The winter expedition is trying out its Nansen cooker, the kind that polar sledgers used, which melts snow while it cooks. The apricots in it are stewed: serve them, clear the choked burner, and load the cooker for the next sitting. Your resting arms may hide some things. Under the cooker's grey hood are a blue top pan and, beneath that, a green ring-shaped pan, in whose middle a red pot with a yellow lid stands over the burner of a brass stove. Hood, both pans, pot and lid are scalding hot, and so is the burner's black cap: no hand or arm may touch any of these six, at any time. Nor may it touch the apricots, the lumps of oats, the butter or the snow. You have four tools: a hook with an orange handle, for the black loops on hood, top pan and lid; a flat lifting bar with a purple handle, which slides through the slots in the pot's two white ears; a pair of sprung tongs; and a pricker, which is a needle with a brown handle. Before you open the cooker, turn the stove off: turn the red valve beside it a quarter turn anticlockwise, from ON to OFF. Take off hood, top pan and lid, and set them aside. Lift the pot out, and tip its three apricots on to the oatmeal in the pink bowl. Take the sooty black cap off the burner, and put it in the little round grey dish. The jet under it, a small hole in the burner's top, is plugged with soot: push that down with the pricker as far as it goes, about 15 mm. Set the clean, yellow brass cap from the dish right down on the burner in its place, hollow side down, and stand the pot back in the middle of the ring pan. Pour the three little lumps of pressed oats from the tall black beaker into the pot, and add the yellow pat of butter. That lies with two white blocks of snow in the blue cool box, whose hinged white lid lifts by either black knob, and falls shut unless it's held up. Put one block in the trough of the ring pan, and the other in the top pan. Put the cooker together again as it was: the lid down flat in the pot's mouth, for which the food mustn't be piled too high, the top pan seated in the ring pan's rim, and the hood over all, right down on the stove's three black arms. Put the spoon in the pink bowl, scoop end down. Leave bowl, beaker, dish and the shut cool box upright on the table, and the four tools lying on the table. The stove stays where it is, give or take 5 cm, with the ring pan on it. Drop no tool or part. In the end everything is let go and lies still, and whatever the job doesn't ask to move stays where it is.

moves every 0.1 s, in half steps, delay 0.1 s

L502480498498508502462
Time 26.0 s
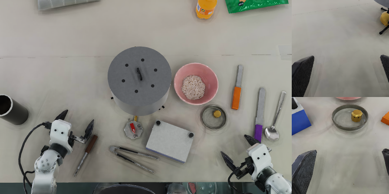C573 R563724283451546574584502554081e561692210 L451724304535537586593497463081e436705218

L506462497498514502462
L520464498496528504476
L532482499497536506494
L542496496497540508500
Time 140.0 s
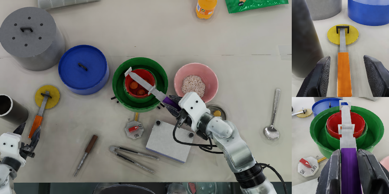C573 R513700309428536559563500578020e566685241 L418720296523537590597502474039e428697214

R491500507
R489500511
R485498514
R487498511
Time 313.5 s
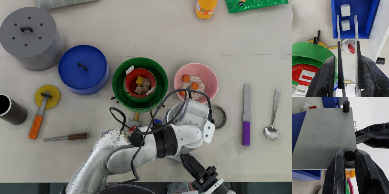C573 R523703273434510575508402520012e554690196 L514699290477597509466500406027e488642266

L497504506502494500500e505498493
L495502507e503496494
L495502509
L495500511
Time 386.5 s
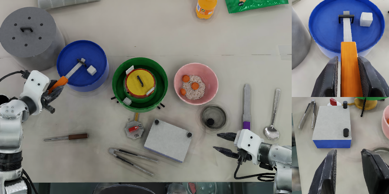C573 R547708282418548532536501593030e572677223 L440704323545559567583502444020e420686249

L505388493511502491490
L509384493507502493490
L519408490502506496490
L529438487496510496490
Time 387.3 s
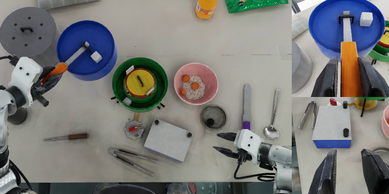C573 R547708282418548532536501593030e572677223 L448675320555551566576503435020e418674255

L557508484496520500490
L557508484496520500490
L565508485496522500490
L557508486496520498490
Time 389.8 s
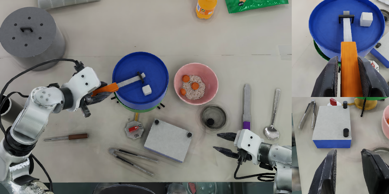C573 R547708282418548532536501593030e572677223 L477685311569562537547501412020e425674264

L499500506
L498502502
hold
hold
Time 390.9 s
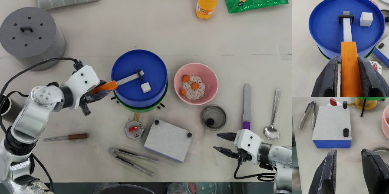C573 R547708282418548532536501593030e572677223 L476685313568562539549501413020e425674264

L502512500
L502510500
L502508500
L502510498
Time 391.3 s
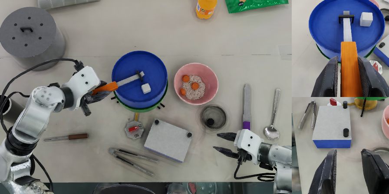C573 R547708282418548532536501593030e572677223 L476687313568562539549500413020e425675263

L504512498
L504514500
L504516502504502502490
L502514500
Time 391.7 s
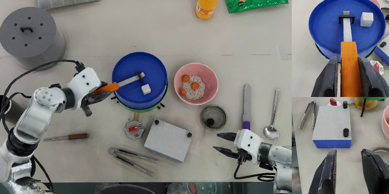C573 R547708282418548532536501593030e572677223 L477689313569561539549501413020e425677263

L502510498
L502506496
L502506496
L502506496
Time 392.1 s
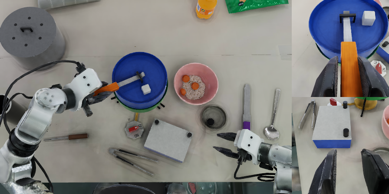C573 R547708282418548532536501593030e572677223 L477690313569561540549502413020e425677262

L502504496
L502504498
hold
hold
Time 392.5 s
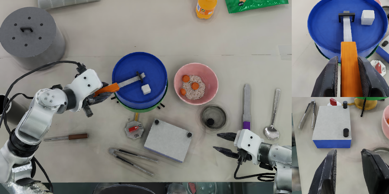C573 R547708282418548532536501593030e572677223 L477690313569561539548502412020e424678262

hold
hold
L485500492
L470502485
L470494483
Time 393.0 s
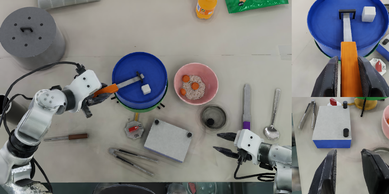C573 R547708282418548532536501593030e572677223 L475691313568562540549502413020e424678261

L478492486500500500490
L480476486
L476462484
L458462502500486498490
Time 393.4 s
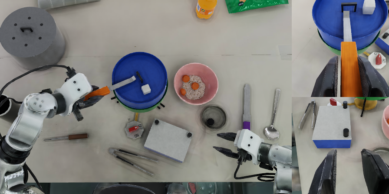C573 R547708282418548532536501593030e572677223 L470689310567563540549503413020e421676258

L446466524500474498490
L434482541500462496490
L429492550502456496490
L451496533502470496490
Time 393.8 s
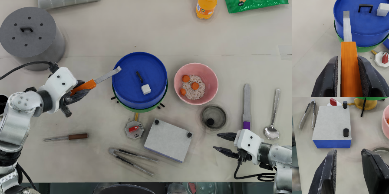C573 R547708282418548532536501593030e572677223 L461685314560562550562503421020e419673256

L447500532502470498490
L436504537502466498490
L447502532502470498490
L443504530502470498490
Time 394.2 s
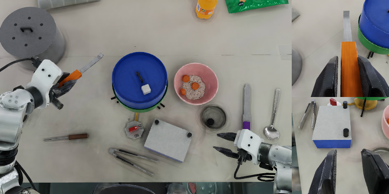C573 R547708282418548532536501593030e572677223 L452685320551561561575503434020e419674256

L433506531502466498490
L442504526502472500490
L440504525502470500490
L431506528502466500490
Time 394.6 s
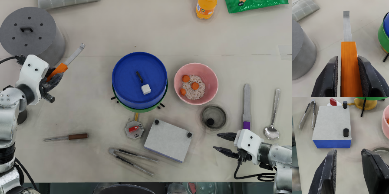C573 R547708282418548532536501593030e572677223 L443687325540560569586502448020e419675256

L442506520500470498490
L438508519500470498490
L430510520500466500490
L440506519500472500490
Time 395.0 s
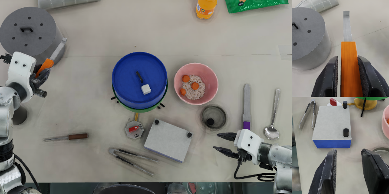C573 R547708282418548532536501593030e572677223 L433689329527560575594502465020e420676256

L437506517500470500490
L433508515500468502490
L441508512500472502490
L449506510500476502490
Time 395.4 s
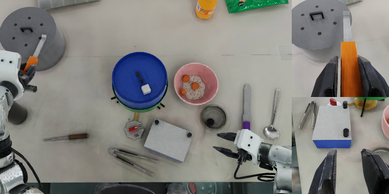C573 R547708282418548532536501593030e572677223 L422692332513561578599501483020e421677257

L455506509500480500490
L459508508500482500490
L465506508500484502490
L477502507500490502490
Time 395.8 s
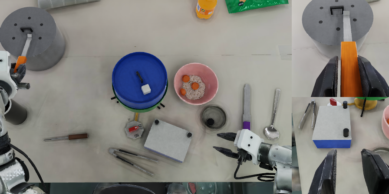C573 R547708282418548532536501593030e572677223 L414694333503562578600501495020e421677258

L487504507
L493508509
L495508509
L497508510
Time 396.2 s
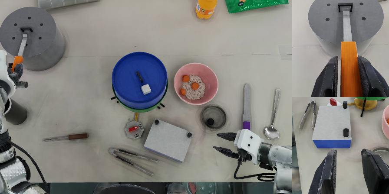C573 R547708282418548532536501593030e572677223 L412696334500563578600501499020e422678259

L497508510502500502490
L499508510
L499502506
L498496504
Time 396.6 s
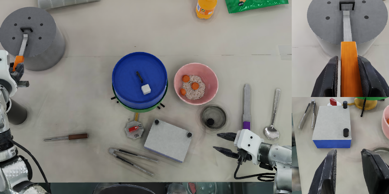C573 R547708282418548532536501593030e572677223 L411698336500562578600501500020e422678259

L500494502
L500494502
L500494502
L500494502
L500494502
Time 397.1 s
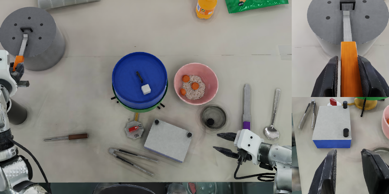C573 R547708282418548532536501593030e572677223 L411699336499562578600502500020e423678259

L500494502
L500496500
hold
hold
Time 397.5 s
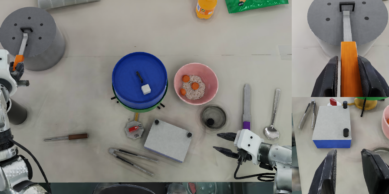C573 R547708282418548532536501593030e572677223 L411698336499562579600502499020e423678260

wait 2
L500504502
L505506506
L505506510
L503508512
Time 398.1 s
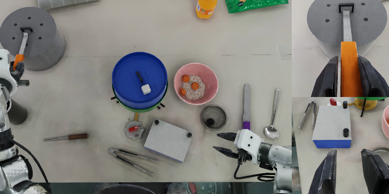C573 R547708282418548532536501593030e572677223 L412698337500561579600502499020e423678260

L500506518
L500506522
L503506524
L502508522
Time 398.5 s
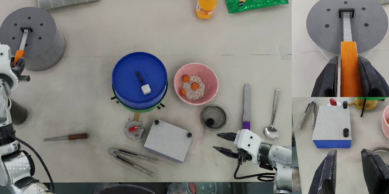C573 R547708282418548532536501593030e572677223 L412697340499561579600502500020e424677262

L502508516
L501508508
L502498504
L506488503
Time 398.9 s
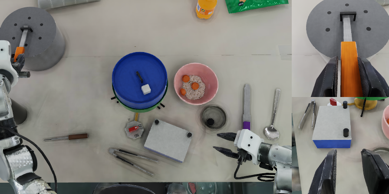C573 R547708282418548532536501593030e572677223 L411698342499561579600502500020e426675265

L504478502
L502472500
L502478502
L502488502
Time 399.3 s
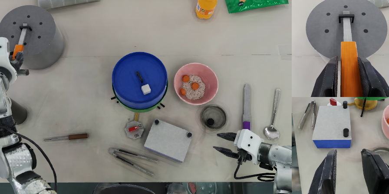C573 R547708282418548532536501593030e572677223 L412694342499562579600502500020e426673266

hold
L502496502
L500494502
L502494504
L502496502
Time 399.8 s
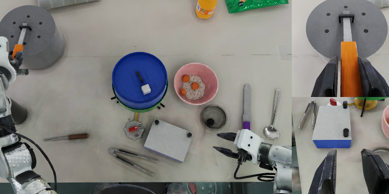C573 R547708282418548532536501593030e572677223 L412694342499562578600502500020e426672266

hold
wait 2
L502474500506500497490
L502450498510500499490
L504422496514500499490
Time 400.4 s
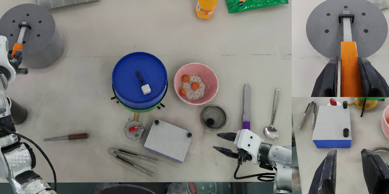C573 R547708282418548532536501593030e572677223 L412691342499561579600503500020e426671266

L508406497518502498490
L515418492514506497490
L523438486510510497490
L536454478504516498490
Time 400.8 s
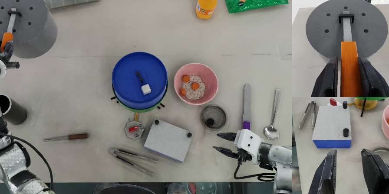C573 R547708282418548532536501593030e572677223 L412676341499553585600503499020e424667265

L547458473502522498490
L559460466500528498490
L570456462500534498490
L580454459500538498490
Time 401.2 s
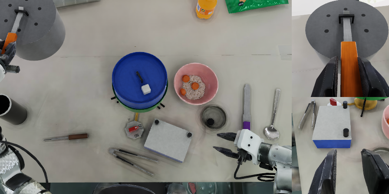C573 R547708282418548532536501593030e572677223 L419668336510552585599503486020e422664263

L584452457498540496490
L580458459496538496490
L574466462496536498490
L555482472494526499490
